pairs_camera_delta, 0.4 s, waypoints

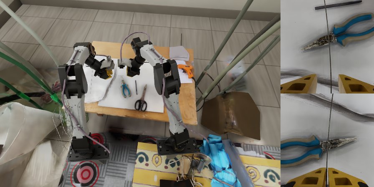R -74 -118 982, -51 51 69, -10 -84 54, 1. L -185 -116 993, 65 45 61, -8 84 -53, 22. Camera 878, -1 -52 -85

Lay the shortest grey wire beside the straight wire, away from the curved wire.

R: position x=+0 y=+1 z=+0 rotation rx=-0.1 ry=+0.2 rz=+0.1 grip=-1 | L: position x=+0 y=+1 z=+0 rotation rx=-0.1 ry=-0.1 rz=+0.0 grip=-22
